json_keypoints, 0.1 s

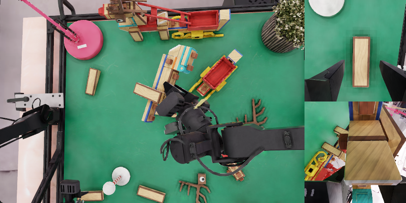R 83 11 214, 77 53 -36, 6 50 86, 31. L -287 312 58, 2 -26 -97, -100 -7 0, 49. Camera 13 -20 822, 5 13 -99, 0 -99 -13
{"right": {"points": [-8.9, -52.3, 257.3, 81.3, -1.3, 191.8, 84.5, 24.2, 235.8]}, "left": {"points": [-290.0, 342.6, 174.0, -321.4, 309.2, 57.9, -252.9, 314.2, 58.2]}}

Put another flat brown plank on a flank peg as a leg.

{"right": {"points": [-9.0, -52.3, 257.3, 81.8, 2.2, 197.9, 84.1, 20.6, 229.7]}, "left": {"points": [-289.9, 340.8, 167.5, -322.1, 306.7, 51.7, -252.9, 312.2, 51.6]}}
